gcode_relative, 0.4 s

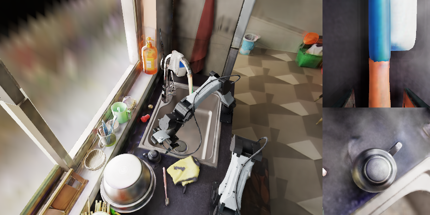R 332 134 115, 38 35 -85, 84 -53 16, 97. L 39 498 20, 14 34 -93, 94 -35 1, 44. Camera 184 642 982, 19 -65 -74, -96 -28 0

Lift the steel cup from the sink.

T1 G91 G1 X7.8 Y4.2 Z-5.1 A0.1 B3.5 C-2.7 S98.2
T2 G91 G1 X0.4 Y0.1 Z23.8 A-0.2 B-0.3 C0.0 S44.6
